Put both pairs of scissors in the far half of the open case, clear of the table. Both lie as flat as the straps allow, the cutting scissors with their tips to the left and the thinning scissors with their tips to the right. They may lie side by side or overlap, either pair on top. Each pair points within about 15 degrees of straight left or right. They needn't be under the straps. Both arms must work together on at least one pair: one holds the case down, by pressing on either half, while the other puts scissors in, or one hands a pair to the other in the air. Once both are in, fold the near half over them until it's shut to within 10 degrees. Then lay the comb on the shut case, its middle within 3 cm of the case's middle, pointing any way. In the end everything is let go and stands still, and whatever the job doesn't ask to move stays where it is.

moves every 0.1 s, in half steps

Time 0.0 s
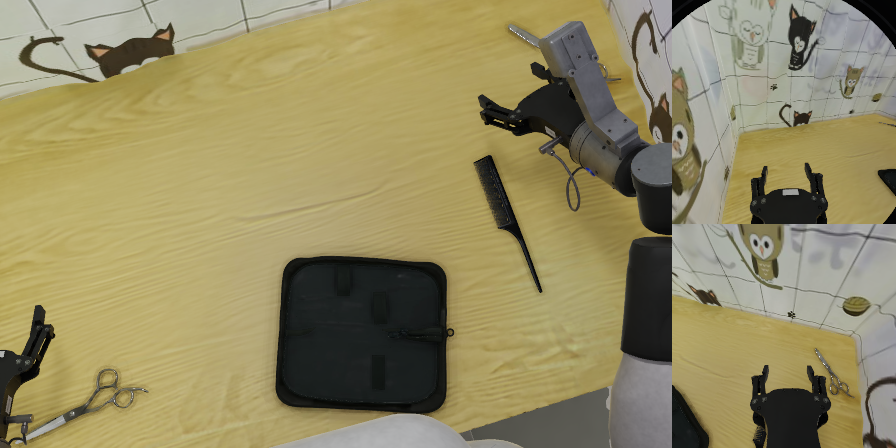C574 R552735361457559568584499554070e584726243 L406736289496528596600496505071e459711161

R520506521490498491475 L508504481487504503495
R541510543481496485475 L517508461475510509495
R542500547485496484483 L517502463477510509500
R540510547485496484500 L516510465478510507500
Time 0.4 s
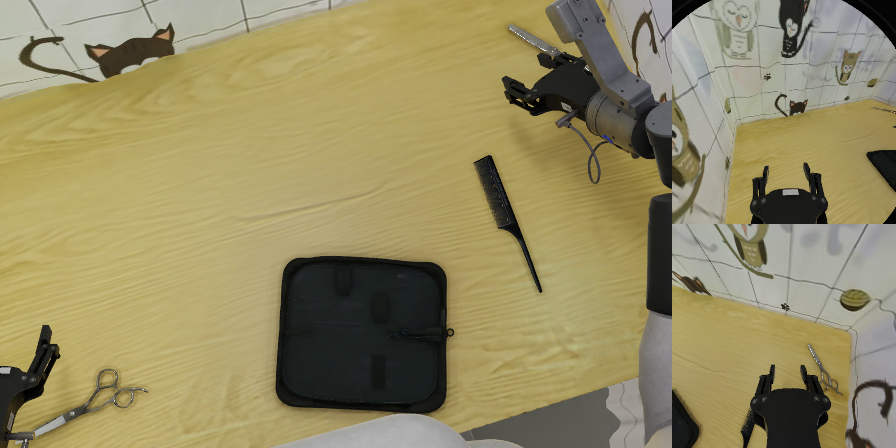C574 R558738367460570559583499556046e592721254 L409737283500541591600500500066e457706156

R540524547481494483500 L519520461473512508500
R539520542483494484500 L514518466478510507500
R539522542483494484500 L514518466478512507500
R541532545479494483500 L517526463473514508500
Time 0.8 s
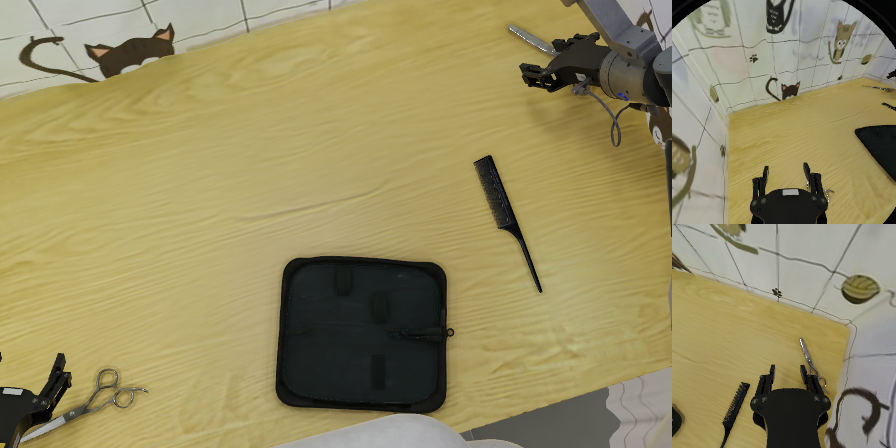C574 R566744375466581547580498560046e599713268 L412742276505556582600504492066e452701152

R536526539483496486500 L514522468478512507500
R536528539485496486500 L515524471478514505500
R536538539481494485500 L516532467474516504500
R531534534483496486500e504446563 L513526472478514505500
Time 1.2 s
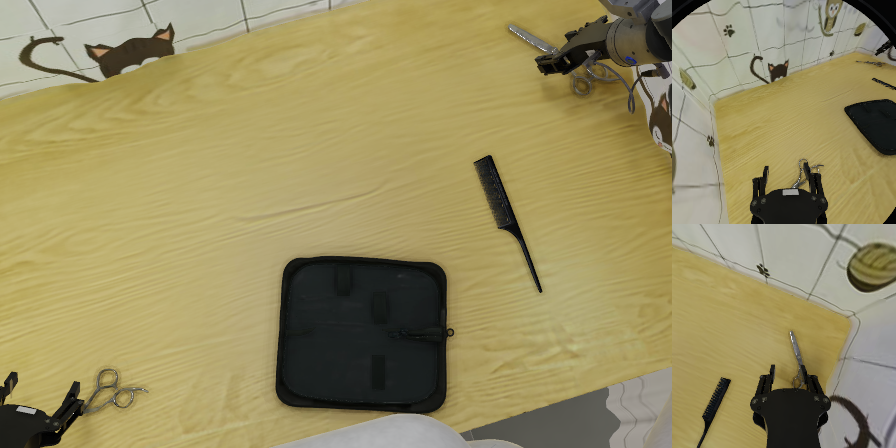C574 R572752382473590534577499564046e600704280 L415748270510570571598505482066e445696149

R526532531484496488500e497450557 L510526476481514504500
R527536525485494486500 L509528478481514504500
R522534522484496488500 L509526480483512502500
R510526517487496493500 L510522484485510501500
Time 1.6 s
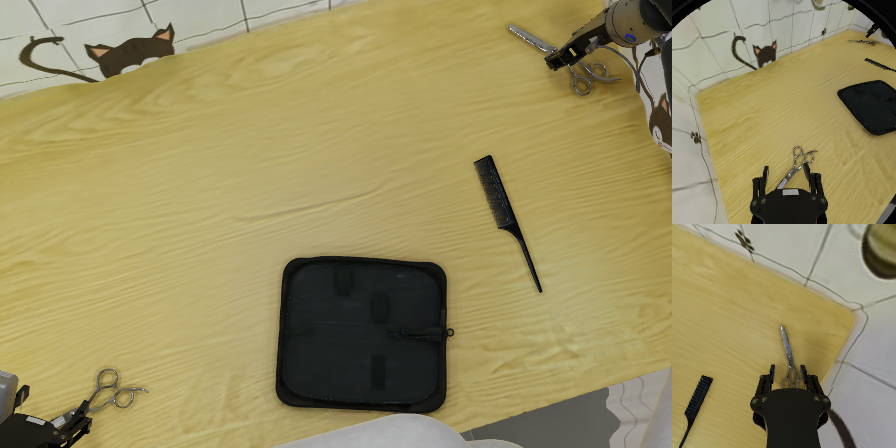C574 R577759386480595523575500566046e598697290 L417752265514578561596504473066e438692149

R502512511495498497500 L507524487485510501500
R499500506 L505522489487510501500
Re509486504 L504518493489508502500
Re512484503 L503516495492506500500
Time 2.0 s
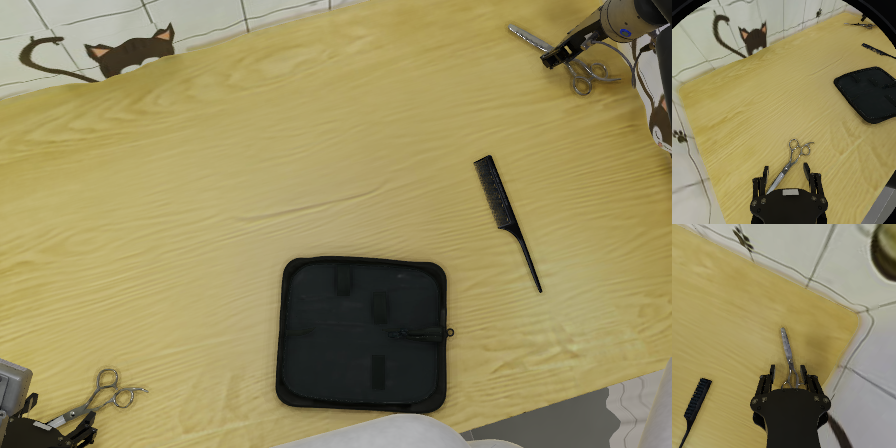C574 R576760387480595522574501567046e597695292 L418757263517583554594502467066e432691151

R510498500 L503512497494506501500
R504498501 L501512496494506501500
L503512497494506501500
L503512495494504501500
